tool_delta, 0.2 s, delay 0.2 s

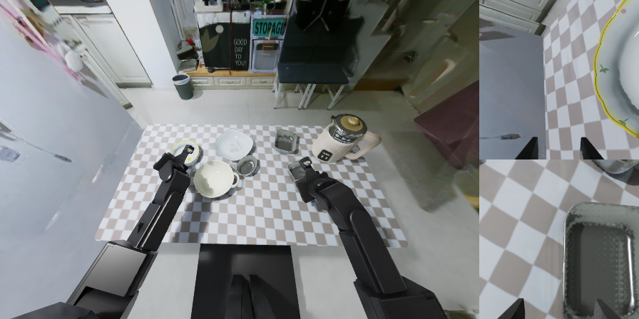R 227 505 199, -10 80 59, 90 -18 39, 41. L -296 488 296, -53 38 75, 51 86 -8, 25. Base. Camera 615, -1 87 50, 100 1 0

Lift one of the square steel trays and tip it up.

R500500500500500500499 L545531485472485472515 B500500500
